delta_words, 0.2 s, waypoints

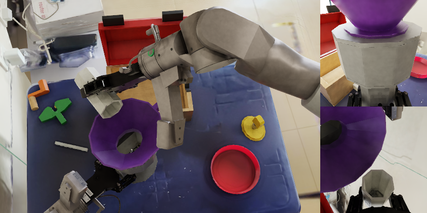R -120 646 281, -74 67 -2, -62 -70 -36, 46. L -78 859 196, 72 16 67, 68 -1 -73, 54. Camera 988, 0 93 36, 100 0 0

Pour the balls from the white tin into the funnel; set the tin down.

R right 5 down 1 near 6 tipaway 6 tipleft 5 close 16 L right 0 close 16
